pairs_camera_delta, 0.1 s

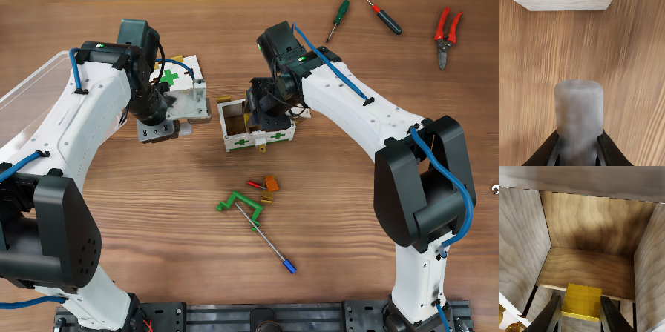R 3 -101 784, -45 21 87, 19 97 -13, 25. L -150 -72 736, 18 26 95, 17 94 -30, 20. Camera 786, 0 -31 -95

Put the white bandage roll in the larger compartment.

R: position x=+1 y=-2 z=-1 rotation rx=-0.3 ry=+0.4 rz=+0.3 grip=-1 | L: position x=+0 y=+0 z=+0 grip=-5
